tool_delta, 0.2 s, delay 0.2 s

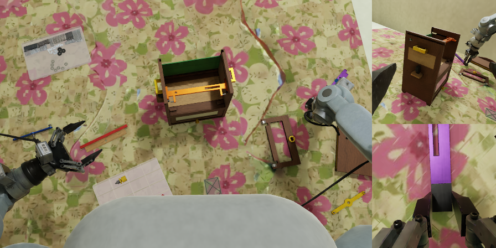R 446 1179 352, 15 97 19, 75 1 -66, 24. L -247 909 209, 83 3 56, 56 -20 -81, 100. Camera 1200, 0 97 26, 100 0 0

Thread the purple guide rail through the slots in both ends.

R512497464500497483476 L500500500500500500501
